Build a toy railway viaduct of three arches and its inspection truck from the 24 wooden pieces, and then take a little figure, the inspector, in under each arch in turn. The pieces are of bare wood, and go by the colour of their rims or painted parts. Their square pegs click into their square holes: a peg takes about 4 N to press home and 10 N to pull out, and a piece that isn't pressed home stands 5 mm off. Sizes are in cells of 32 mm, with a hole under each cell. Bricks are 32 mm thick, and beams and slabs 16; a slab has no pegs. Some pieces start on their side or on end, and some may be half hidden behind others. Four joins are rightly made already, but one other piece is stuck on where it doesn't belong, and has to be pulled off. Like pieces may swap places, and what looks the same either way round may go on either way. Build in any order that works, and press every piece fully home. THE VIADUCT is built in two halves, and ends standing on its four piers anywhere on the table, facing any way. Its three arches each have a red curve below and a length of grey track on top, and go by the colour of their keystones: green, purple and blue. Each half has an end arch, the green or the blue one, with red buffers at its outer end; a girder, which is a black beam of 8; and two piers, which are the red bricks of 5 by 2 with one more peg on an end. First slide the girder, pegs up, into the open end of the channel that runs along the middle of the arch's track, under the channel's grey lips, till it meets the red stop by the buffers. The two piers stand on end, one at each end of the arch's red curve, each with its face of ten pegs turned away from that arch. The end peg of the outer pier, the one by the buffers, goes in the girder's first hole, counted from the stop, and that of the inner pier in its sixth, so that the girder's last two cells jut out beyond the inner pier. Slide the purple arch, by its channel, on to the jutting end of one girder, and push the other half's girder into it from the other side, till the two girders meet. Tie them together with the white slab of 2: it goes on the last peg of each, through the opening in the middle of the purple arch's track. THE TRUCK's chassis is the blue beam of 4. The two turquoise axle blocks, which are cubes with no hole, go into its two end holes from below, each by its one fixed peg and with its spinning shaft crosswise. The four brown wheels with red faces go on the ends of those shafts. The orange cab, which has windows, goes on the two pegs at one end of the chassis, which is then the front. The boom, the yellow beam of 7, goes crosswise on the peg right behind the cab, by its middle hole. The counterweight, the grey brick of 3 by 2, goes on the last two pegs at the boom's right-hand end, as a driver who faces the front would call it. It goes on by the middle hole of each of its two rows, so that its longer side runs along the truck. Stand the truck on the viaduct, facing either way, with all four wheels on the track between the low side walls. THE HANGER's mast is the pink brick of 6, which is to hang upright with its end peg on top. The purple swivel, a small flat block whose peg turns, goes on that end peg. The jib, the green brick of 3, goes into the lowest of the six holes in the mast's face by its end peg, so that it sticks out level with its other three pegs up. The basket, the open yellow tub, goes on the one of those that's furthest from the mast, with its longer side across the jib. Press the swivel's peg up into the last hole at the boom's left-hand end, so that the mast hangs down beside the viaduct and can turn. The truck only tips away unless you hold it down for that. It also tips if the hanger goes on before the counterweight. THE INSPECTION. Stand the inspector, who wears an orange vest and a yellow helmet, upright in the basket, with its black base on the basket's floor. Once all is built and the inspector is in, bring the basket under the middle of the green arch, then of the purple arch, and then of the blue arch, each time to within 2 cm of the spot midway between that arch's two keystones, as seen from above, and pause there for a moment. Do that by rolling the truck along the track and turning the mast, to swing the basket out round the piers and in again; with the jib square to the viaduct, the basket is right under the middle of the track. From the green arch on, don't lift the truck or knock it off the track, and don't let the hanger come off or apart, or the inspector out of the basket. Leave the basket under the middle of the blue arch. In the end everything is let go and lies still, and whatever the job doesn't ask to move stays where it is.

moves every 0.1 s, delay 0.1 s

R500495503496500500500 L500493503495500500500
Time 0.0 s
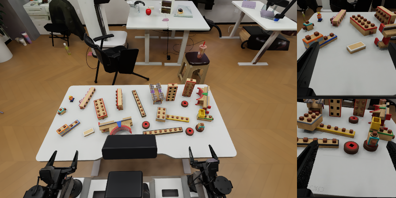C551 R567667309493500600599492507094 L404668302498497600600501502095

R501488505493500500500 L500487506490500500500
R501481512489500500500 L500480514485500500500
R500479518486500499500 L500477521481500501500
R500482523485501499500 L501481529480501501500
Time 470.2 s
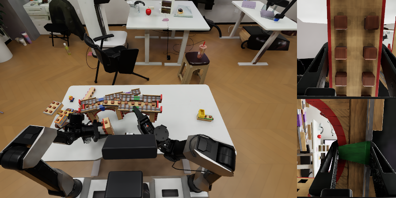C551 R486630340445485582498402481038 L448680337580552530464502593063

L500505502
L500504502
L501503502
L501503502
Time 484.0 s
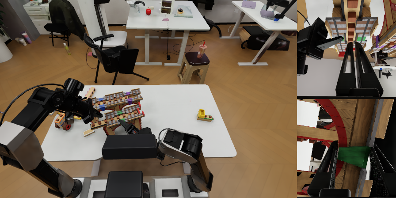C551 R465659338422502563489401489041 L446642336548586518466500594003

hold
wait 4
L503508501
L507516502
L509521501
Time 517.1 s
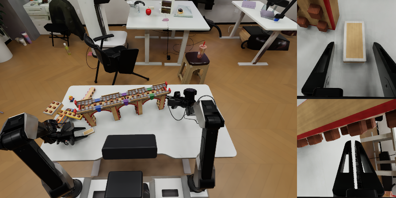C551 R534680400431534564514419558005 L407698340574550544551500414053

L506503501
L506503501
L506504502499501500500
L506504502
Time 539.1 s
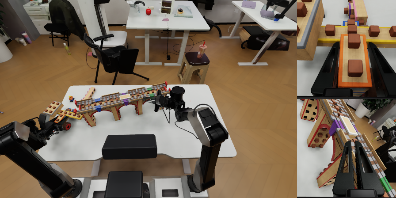C551 R495645366403505523516444581005 L370683360524527593597499475035

L500499501501500500470
L500499501501500500470
L500500500500500501470
hold
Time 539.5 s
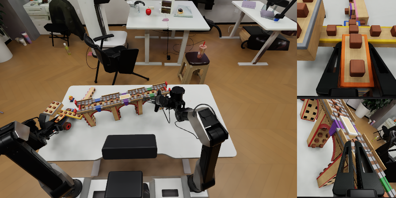C551 R495645366403505523516444581005 L369683361524527593597499476031

hold
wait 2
L497494499
L493487499
L489474498
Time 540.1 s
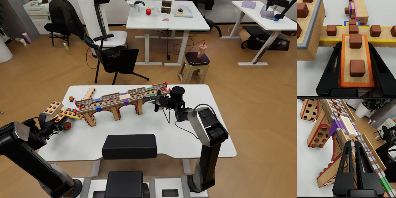C551 R495645366403505523516444581005 L369683360524528593597499476031

L485463498
L482448499504500502490
L481441499504500503490
L482438498504500504490
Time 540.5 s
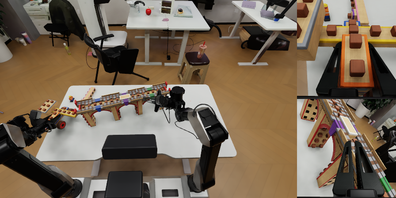C551 R495645366403505523516444581005 L365672358525530592597494476031

L483437498505500504490
L497440501506503503490
L510443503506505503490
L524448504506507503490
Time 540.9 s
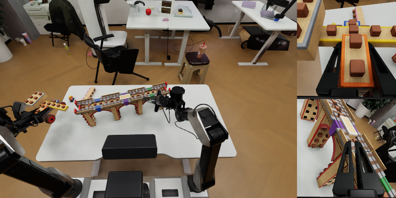C551 R495645366403505523516444581005 L361653357525529592597495475031

L532451505507508503490
L538455505507510502490
L540458504506511502490
L539465503505511503490
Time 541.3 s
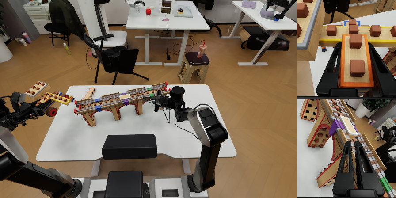C551 R495645366403505523516444581005 L373638360535525590594497465031

L538470503505510503490
L532477503505509502490
L532481504504510502490
L535483504504511502490
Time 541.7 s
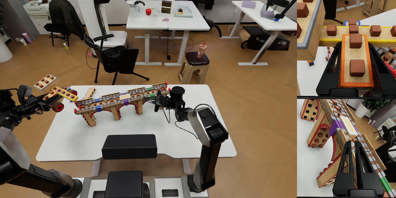C551 R495645366403505523516444581005 L386630362545523586589499454031

L533484504504510502490
L534487504504510502490
L537487505503511502490
L534488505503510501490
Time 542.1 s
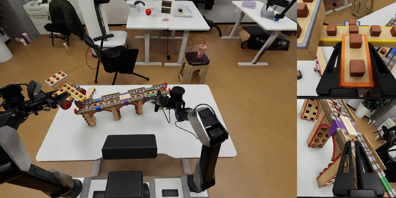C551 R495645366403505523516444581005 L399628364556523580582500442031

L533489505503510501490
L536491506503511501490
L534491505503511501490
L534493504503510501490
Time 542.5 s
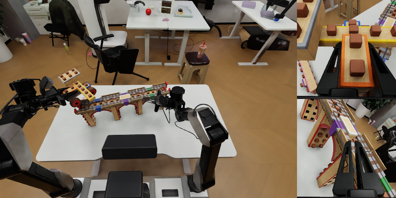C551 R495645366403505523516444581005 L414627367568523570572500430031

L536494505502510501490
L533493504502510501490
L533494505502510501490
L536496505502511500490
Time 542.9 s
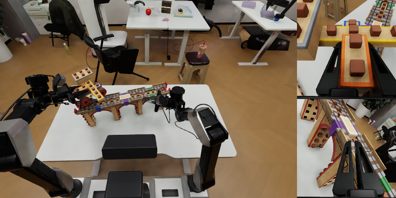C551 R495645366403505523516444581005 L424627369574525562564499423031

L534496504502510500490
L534496504501510500490
L535495505501511501490
L533495505502510501490
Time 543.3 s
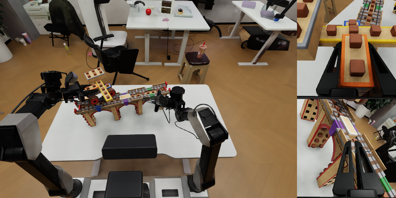C551 R495645366403505523516444581005 L437629371582526551554498416031

L533494506502510500490
L535493505502510500490
L533493504503510500490
L529494503503509500490
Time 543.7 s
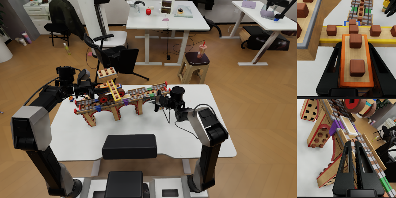C551 R495645366403505523516444581005 L450630374587528540543496410031

L524493502503508499490
L520493501503507499490
L516493501503505499490
L513493501503504499490
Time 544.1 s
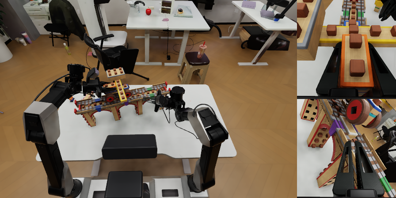C551 R495645366403505523516444581005 L458631376590529532534496406031

L510492499503504499490
L506494499503503499490
L504496499503502499490
L503498499503501499490
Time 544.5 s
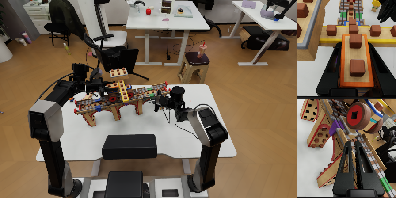C551 R495645366403505523516444581005 L461632376591529529532496405031

L504499499503501499490
L503498498503501499490
L502493498504501499490
L501490498504501499490
